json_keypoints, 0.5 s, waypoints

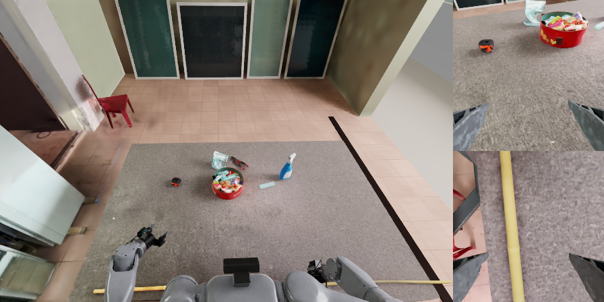R 139 -412 64, 8 23 -97, 99 -12 5, 82. L 357 392 219, 75 -32 -58, -39 -92 1, 83. Camera -112 58 1326, 69 -3 -72, -3 -100 1
{"right": {"points": [129.9, -439.4, 179.9, 88.6, -405.6, 60.9, 189.7, -417.7, 66.1]}, "left": {"points": [267.3, 431.1, 289.1, 336.6, 345.2, 219.6, 376.8, 439.6, 218.7]}}

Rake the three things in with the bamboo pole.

{"right": {"points": [125.4, -437.1, 167.4, 75.1, -411.6, 49.9, 177.0, -412.8, 50.2]}, "left": {"points": [230.5, 268.0, 251.3, 247.9, 184.5, 152.5, 325.2, 251.1, 163.1]}}
